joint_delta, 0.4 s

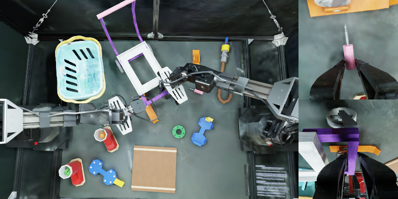R joints -28 17 13 23 50 109, 140 -36 77, -18 30 -94, -86 -51 0, 14. L joints 7 8 37 9 31 -27, 56 116 39, 11 -23 -97, -90 -43 0, 14. Camera 3 7 866, 15 2 -99, 1 -100 -1

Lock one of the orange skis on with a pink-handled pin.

R500506504497504496486 L512537487501484508486
